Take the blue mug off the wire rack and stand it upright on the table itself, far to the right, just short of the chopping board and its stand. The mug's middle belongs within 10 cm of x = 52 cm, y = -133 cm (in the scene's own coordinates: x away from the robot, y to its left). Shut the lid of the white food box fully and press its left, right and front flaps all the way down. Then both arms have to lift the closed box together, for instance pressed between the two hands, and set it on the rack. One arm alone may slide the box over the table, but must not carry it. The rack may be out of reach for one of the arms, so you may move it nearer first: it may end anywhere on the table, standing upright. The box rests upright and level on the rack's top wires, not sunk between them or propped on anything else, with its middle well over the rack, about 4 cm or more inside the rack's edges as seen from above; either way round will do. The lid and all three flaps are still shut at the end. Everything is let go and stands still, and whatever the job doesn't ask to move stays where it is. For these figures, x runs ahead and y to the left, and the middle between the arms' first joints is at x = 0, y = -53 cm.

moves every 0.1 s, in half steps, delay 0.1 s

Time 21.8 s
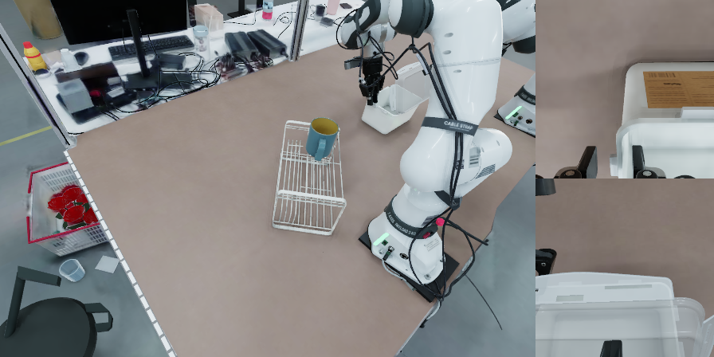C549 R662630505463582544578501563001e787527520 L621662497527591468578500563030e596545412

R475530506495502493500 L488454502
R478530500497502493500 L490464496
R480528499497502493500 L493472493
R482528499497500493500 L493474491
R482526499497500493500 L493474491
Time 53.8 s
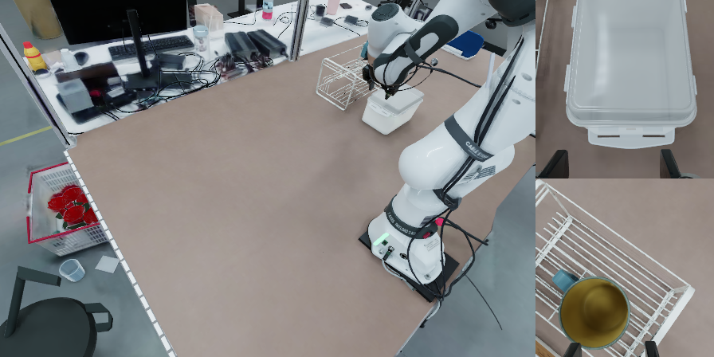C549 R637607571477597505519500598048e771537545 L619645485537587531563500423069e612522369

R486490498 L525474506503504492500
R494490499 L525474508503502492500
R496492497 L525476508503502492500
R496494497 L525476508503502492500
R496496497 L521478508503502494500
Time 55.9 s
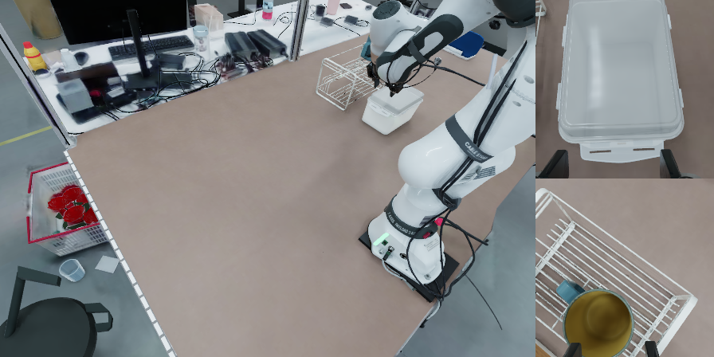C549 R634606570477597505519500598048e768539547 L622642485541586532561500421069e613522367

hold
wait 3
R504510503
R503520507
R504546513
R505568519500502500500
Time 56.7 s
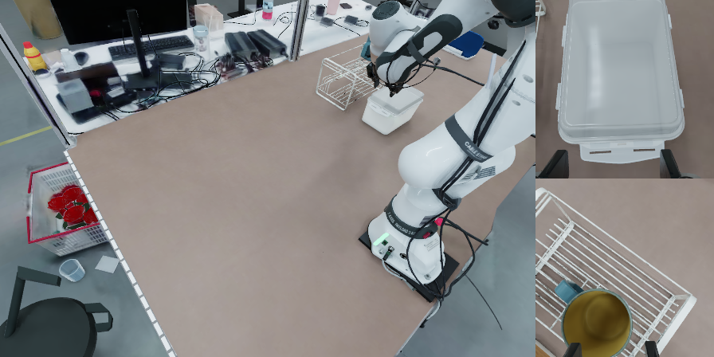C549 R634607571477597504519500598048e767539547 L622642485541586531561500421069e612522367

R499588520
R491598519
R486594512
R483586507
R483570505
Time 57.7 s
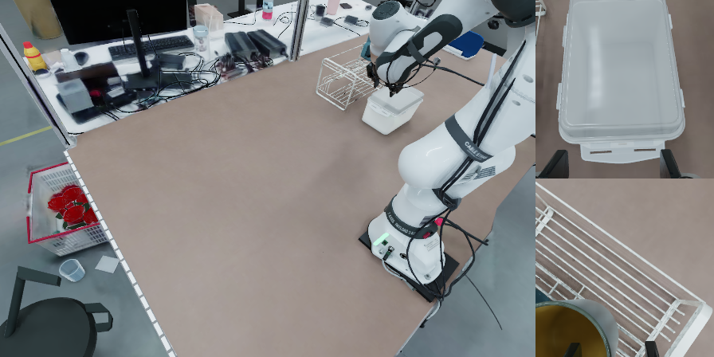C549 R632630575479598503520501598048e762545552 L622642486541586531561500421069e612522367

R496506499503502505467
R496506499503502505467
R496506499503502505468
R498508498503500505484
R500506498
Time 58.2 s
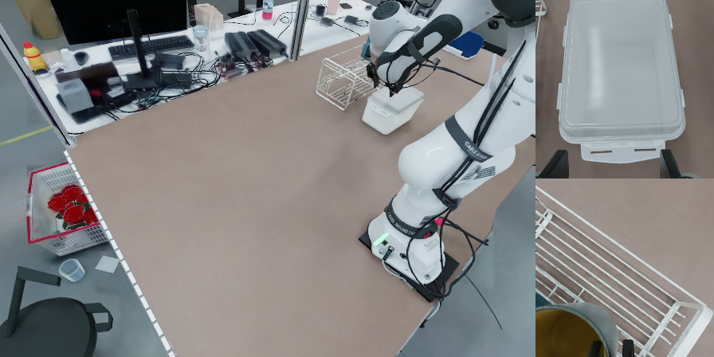C549 R631631575477597504520501598016e762545552 L622642486541586532561500421069e612522367

R504504501
R506498503
R506494503
R508492503
R506492501
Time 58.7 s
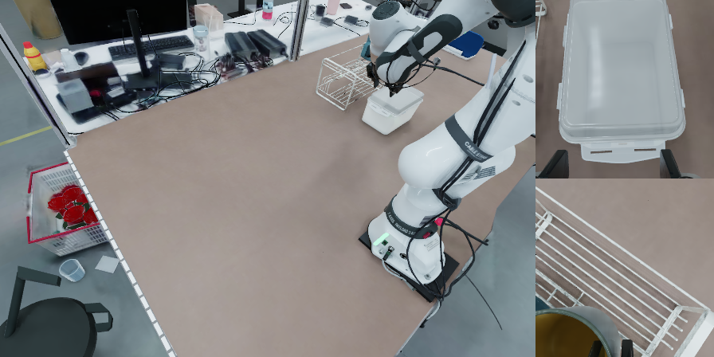C549 R630632575476597505520500598016e762545552 L622642486541586532561500421069e612522367

R506494499
R504498499
R502502498498500500484
R500504500498500500484
R500502500498500500485
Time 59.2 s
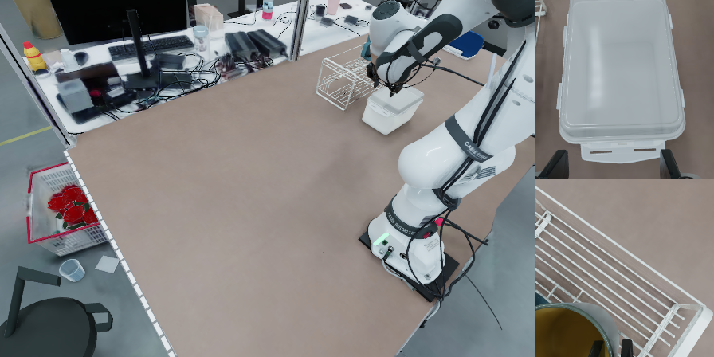C549 R631631575476597506520499598012e763544551 L622642486541586531561500421069e612522367

R500504500498500500492
R498502500498500500492
R498502500498500500492
R498502500
R498502500
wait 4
R498494500
R498484498
R498460498
R498436498
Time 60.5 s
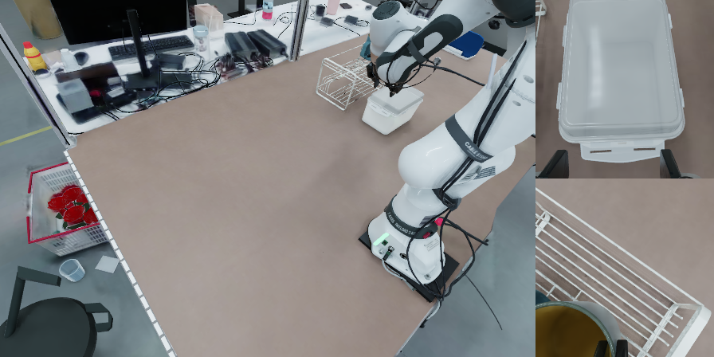C549 R632631575476597506521499598009e763544551 L622642485541586532561500421069e612522367

R497426495
R497424491
R500442490
R500462488
R502476488
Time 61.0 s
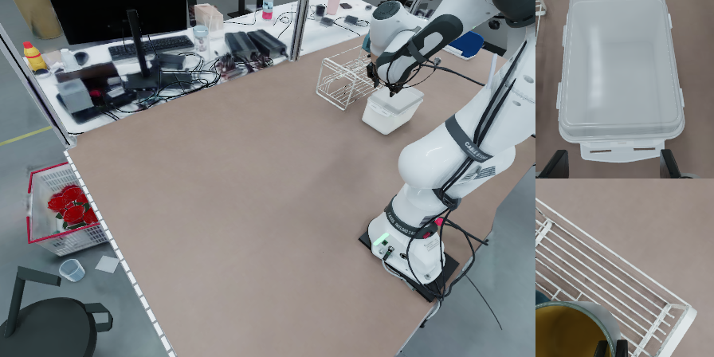C549 R631623576477597506521499598009e764543550 L622642485541586532561500421069e612522367

R502482488
R500482488
R500482488
R502482490
R501486494
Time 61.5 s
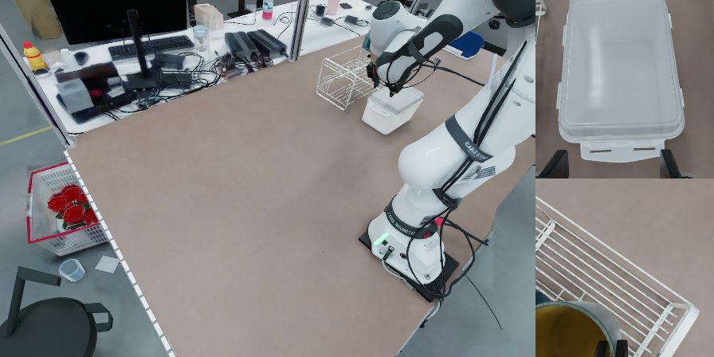C549 R631622575476597505521500598009e764543550 L622642485541586532561500421069e612522367

R502490498
R502496500
hold
hold
hold
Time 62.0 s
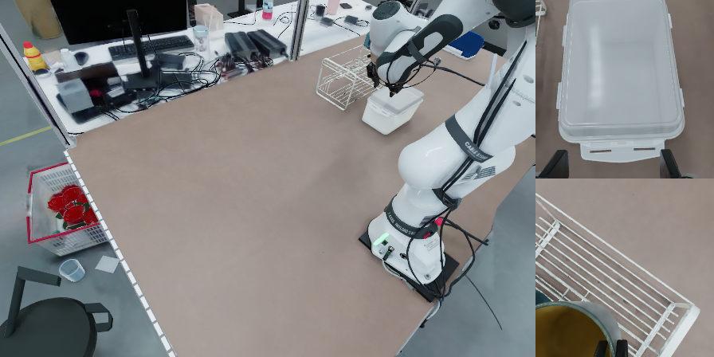C549 R631620575476597505521500598009e765543550 L622642485541586532561500421069e612522367

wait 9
R510502512500502500492
R521502522500506500492
R545500548500512500492
R567498570500516500492
R599494598502522500492
R622490618504526503492
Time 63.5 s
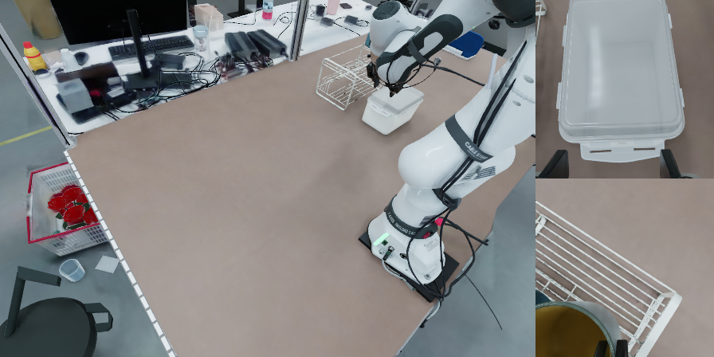C549 R637622582478597504526502597009e767541552 L622642485541586532561500421069e612522367

R641494625506528503492
R653500625506528503492
R661512614506526503492
R663520605506524503492
R666530595506522503492
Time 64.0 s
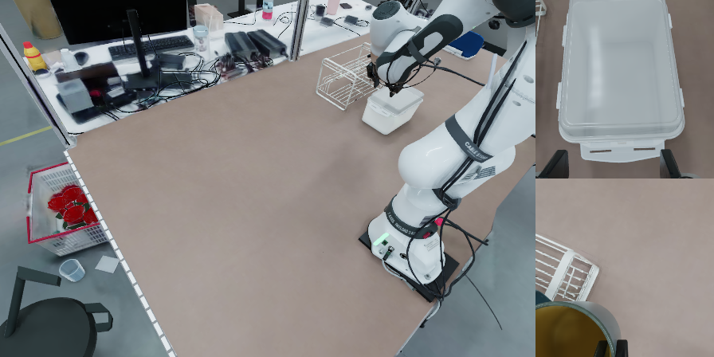C549 R661623606479598507541502591009e781533551 L622642485541586532561500421069e612522367

R667536589506520503492
R670540586506520503492
R670540584506520501492
R668538583506518501492
R667536583506518503492
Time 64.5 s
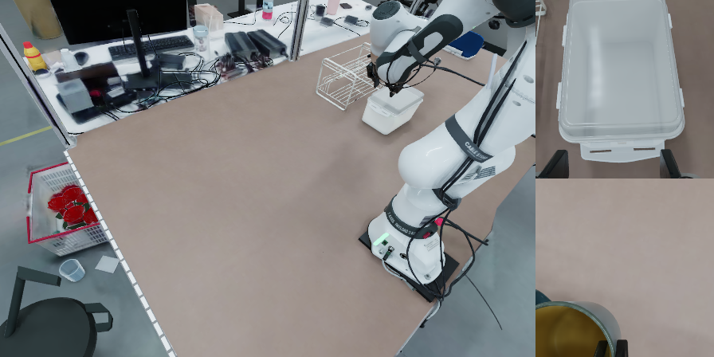C549 R692632624481598510553502585008e792528548 L622642485541586532561500421069e612522367

R662536584508518503492
R662536586508518503492
R660536584506518503492
R658536584506518503492
R656536585506518501492
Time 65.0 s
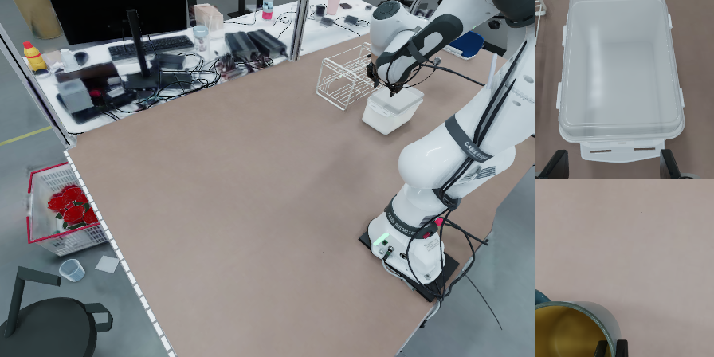C549 R723642642482598512563502578008e798527548 L622642485541586532561500421069e612522367

R656536587506516501492
R649540588506516501492
R643546591506516503492
R631556589504514503492
R623564586504512501492
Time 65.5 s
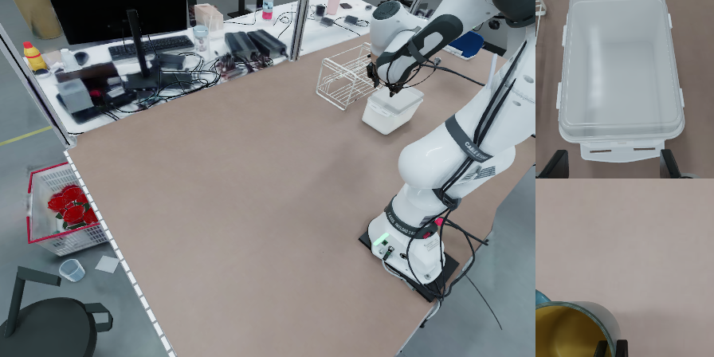C549 R754649657483597516571501570008e803527552 L622642485541586532561500421069e612522367

R606572579504510501492
R593574576504508501492
R572570569504506501492
R556568564
R536558553
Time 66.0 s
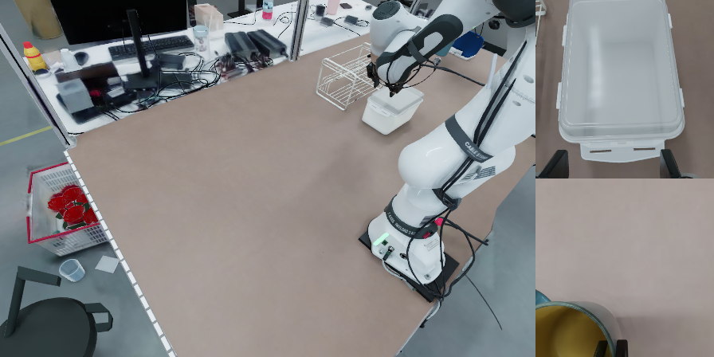C549 R776662667484597516576501565008e805531562 L622642485541586532561500421069e612522367

R521552544
R507540534
R497530528
R494520523
R492514523
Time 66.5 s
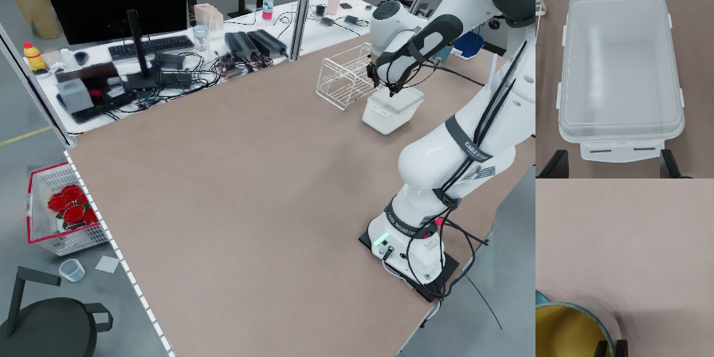C549 R780671671485597516576501565008e805535570 L622642485541586532561500421069e612522367

R492506521504500501514
R492504521504500501507
R493504519504500501507
R493504519
R493504517
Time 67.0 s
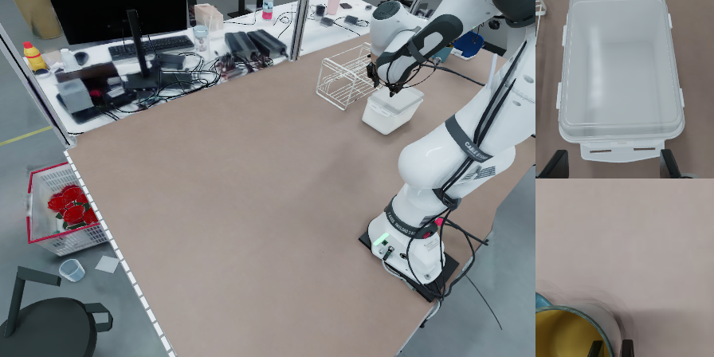C549 R780672671484597517576501565016e805536571 L622642485541586532561500421069e612522367

R493506517
R493506515
R494506511
R497504508
R499502504
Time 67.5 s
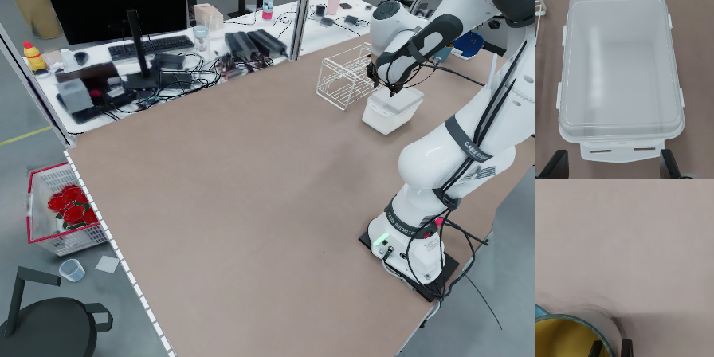C549 R780672673484597518576500565015e805536572 L622642485541586532561500421069e612522367

hold
hold
R500496498500500500517
R500498498500500500517
R500498498500500500517
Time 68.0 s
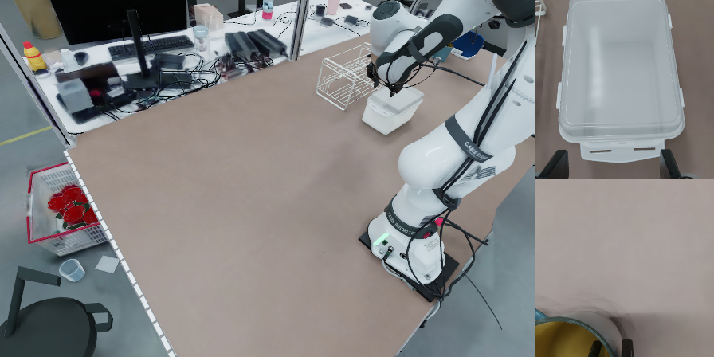C549 R779673674484597518576500565022e805537573 L622642485541586532561500421069e612522367

R500498498500500500505
hold
hold
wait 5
R501498496500500500511
R501498496500500500511
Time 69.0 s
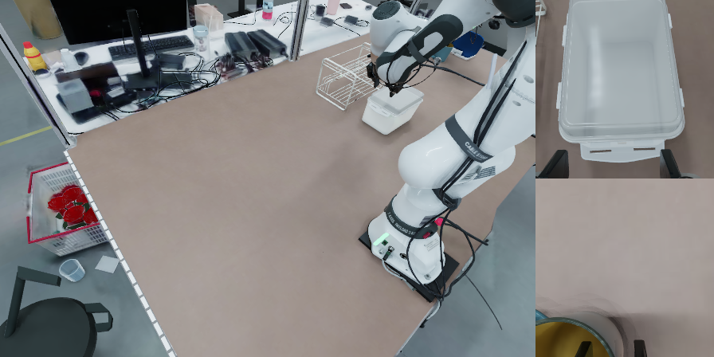C549 R779673674484597518576500565033e805537572 L622642485541586532561500421069e612522367

R501498496500500500511
hold
hold
hold
hold
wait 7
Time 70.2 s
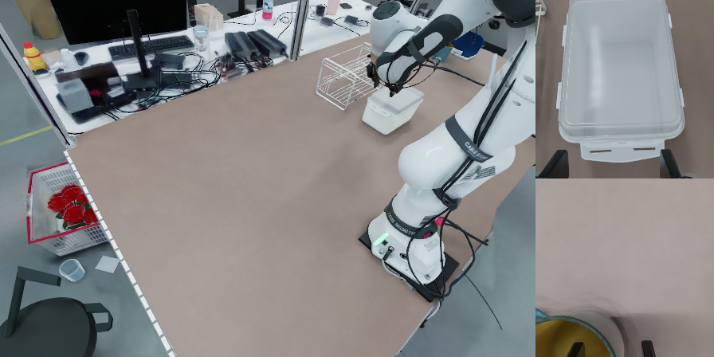C549 R779673674484597518576500565044e805537572 L622642485541586532561500421069e612522367

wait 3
R502492500
R502482498
R505460493
R506440487
R496412473
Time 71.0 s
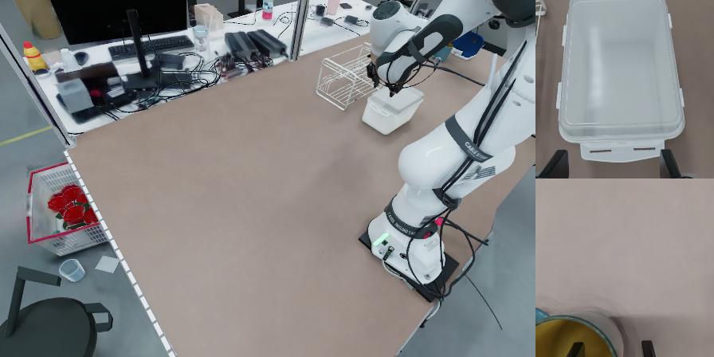C549 R779670674484597519576500565044e805535570 L622642485541586532561500421069e612522367

R486392461
R461382445496498497500
R438380433
R410396418497490495500
R396412409497484495500
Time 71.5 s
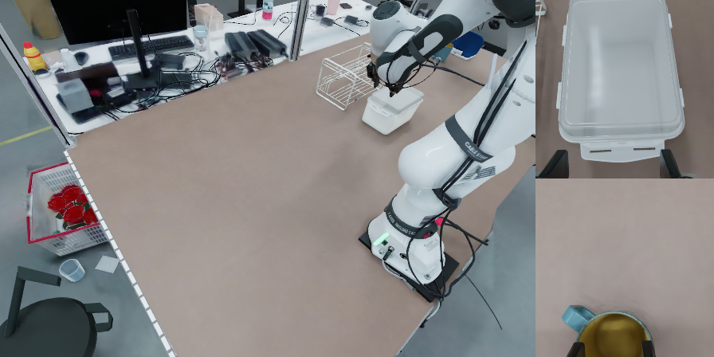C549 R772650668481596519575501567044e806529556 L622642485541586532561500421069e612522367

R387438400499472494506
R384458395499466494506
R381474391499458494511
R379482390499452496505
R376484392500448498509
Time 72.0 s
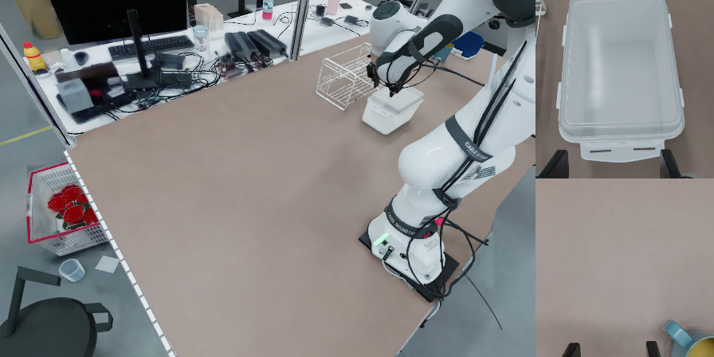C549 R747639649477596515559501581052e805525542 L622642485541586532561500421069e612522367

R374484394500448500500
R372482393500448500508
R370480391500446500500
R368480391500446502508
R366478392498446502500
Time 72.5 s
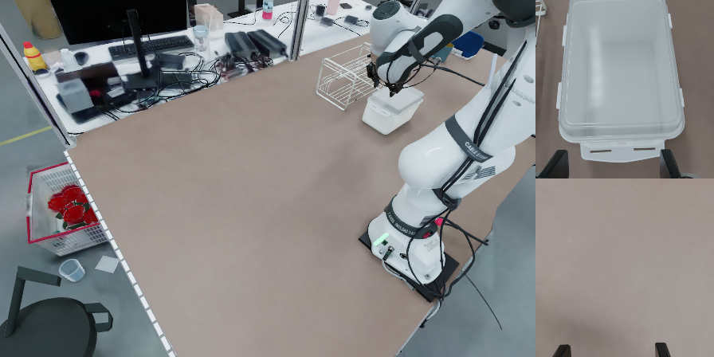C549 R721637628473596508528500596063e803524536 L622642485541586532561500421069e612522367

R375480390497448504507
R382482385497450504500
R400492374495452507500
R413498364495454507500
R434506353494456509500
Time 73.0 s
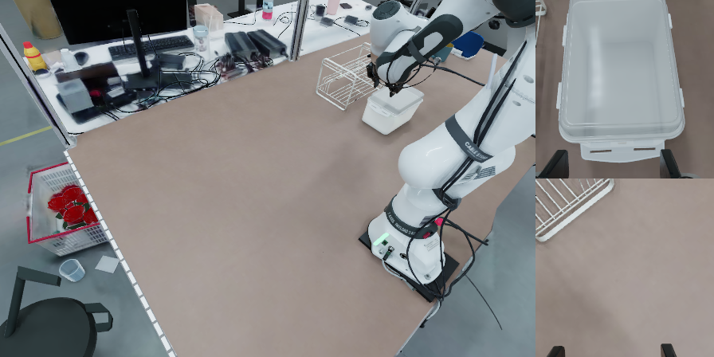C549 R698635603468595498494500600070e801524533 L622642485541586532561500421069e612522367

R450510341494458511500
R461512335494460511500
R465512334496460513500
R463510336498462514500
R461510335498462514500
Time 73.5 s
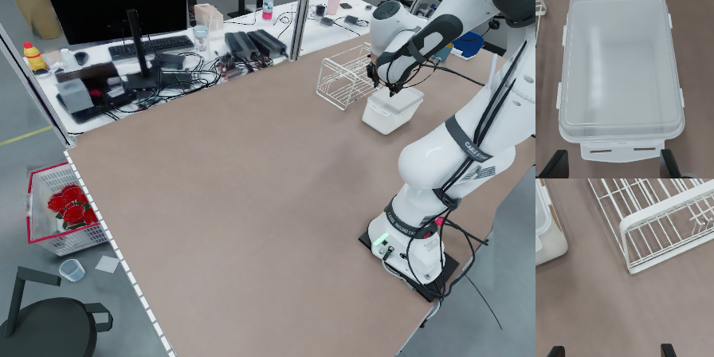C549 R687638571463591483466504594070e801524528 L622642485541586532561500421069e612522367

R460512339498462514500
R458512341498462514500
R461510360498466514500
R462508376498470512500
R467508409499478508500
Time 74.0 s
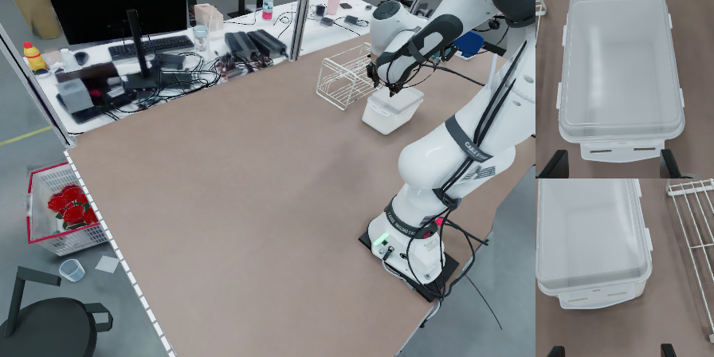C549 R681641539461587471444502583070e802524523 L622642485541586532561500421069e612522367

R470508436499484506500
R475508467497492504500
R478508486
R480510499
R480510501
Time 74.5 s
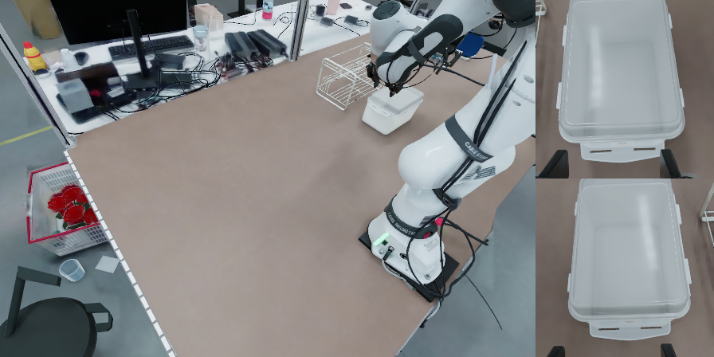C549 R679641529460586468437500577070e802524522 L622642485541586532561500421069e612522367

R480508501
R480508501
R480506499
R482502499
R484498497
